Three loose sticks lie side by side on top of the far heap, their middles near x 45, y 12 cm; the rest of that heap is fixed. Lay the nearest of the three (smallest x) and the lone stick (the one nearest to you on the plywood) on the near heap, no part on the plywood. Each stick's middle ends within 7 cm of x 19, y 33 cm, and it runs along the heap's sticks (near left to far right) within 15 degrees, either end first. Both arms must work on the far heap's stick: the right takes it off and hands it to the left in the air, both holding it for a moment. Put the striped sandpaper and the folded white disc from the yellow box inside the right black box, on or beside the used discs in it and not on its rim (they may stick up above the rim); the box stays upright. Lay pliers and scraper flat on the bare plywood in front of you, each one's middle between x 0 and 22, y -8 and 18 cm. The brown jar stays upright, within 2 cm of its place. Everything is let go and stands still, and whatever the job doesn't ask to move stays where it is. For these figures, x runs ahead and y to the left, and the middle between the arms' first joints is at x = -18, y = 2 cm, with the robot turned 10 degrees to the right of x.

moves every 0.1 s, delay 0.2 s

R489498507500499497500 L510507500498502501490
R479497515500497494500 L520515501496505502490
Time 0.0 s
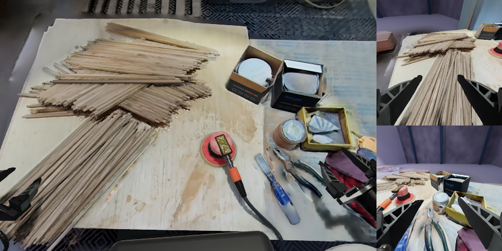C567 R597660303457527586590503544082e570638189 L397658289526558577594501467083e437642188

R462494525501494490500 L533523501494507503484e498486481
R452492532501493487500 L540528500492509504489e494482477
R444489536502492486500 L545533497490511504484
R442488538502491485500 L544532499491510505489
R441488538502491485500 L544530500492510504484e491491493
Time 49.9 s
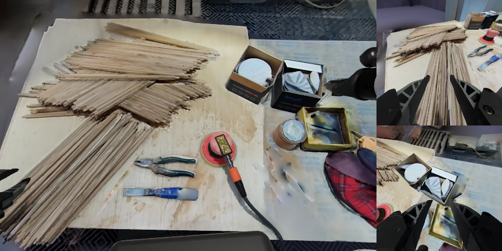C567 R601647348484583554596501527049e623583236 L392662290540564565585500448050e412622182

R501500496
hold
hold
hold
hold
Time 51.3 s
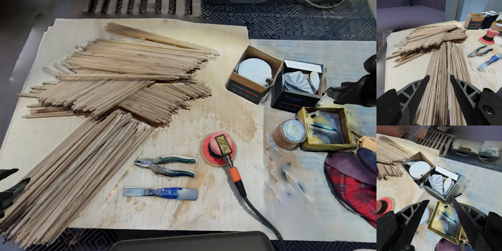C567 R601646346482582554595500531057e623581231 L392662290540564565585500448050e412622182

done
